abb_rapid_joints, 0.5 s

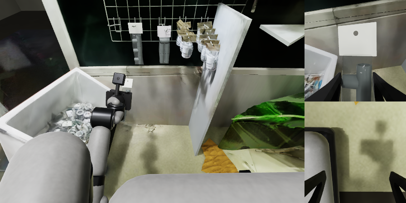R joints 56 32 18 -136 13 69 -3, 189 -301 280, 14 -9 -99, 1 -100 9, 89. L joints 19 16 1 -137 2 50 -11, 558 192 553, 88 -14 -45, -19 -98 -6, 44. Torso joints 280. Base. Camera 64 64 1012, 70 1 -72, -1 -100 -2
T_ROB_R: MoveAbsJ [55.5,31.6,17.7,-136.4,13.3,68.5,-3.3], vmax, fine, tool0;
T_ROB_R: g_MoveTo 89.3;
T_ROB_L: MoveAbsJ [18.8,16.3,1.2,-137.2,1.9,50.1,-10.5], vmax, fine, tool0;
T_ROB_L: g_MoveTo 43.9;
Set_torso [280.0];
Set_base [0.0,0.0,0.0];

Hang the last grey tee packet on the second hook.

T_ROB_L: MoveAbsJ [16.0,8.2,-3.9,-137.4,-9.1,49.1,-8.3], vmax, fine, tool0;
T_ROB_L: g_MoveTo 0.0;
Set_base [-0.3,-0.2,0.1];
